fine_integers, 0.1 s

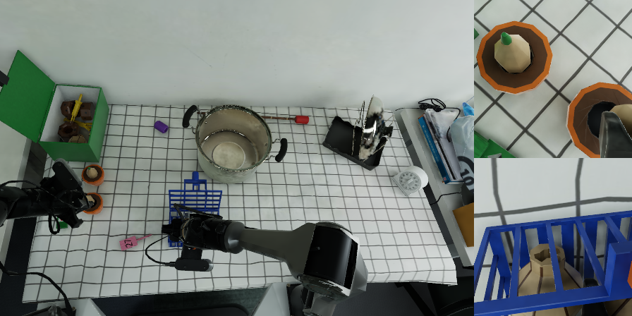R 193 -5 49, 24 9 -97, 11 99 12, 46. L 278 252 86, 30 -44 -84, -80 -61 3, 23. Camera -1 12 864, 44 -19 -88, -10 -98 16
19253,-458,4887,1852,28944,1533,4586,27821,25221,8578,24958,-12224,7019,2325

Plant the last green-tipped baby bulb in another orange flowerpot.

19437,-45,4247,1718,28792,1738,0,28316,25304,7888,25031,-12332,7197,0
